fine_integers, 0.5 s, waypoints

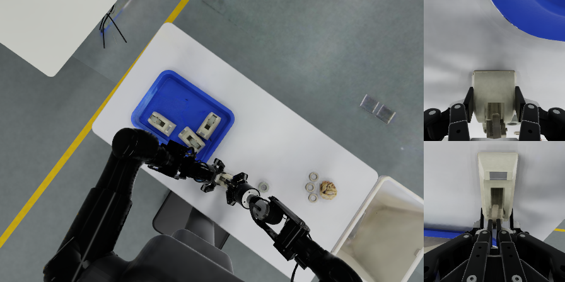R 233 17 87, -5 42 -91, -99 -14 -1, 8. L 225 47 29, 7 -53 -84, 99 14 0, 50. Camera 306 148 1003, 3 2 -100, 56 -83 0
23288,1747,8720,-21234,18425,4648,784,22462,4668,2894,17536,20139,-5132,4953

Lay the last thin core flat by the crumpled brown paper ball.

24179,1464,11538,-20497,19111,4539,0,22474,4675,2917,17535,20140,-5133,680
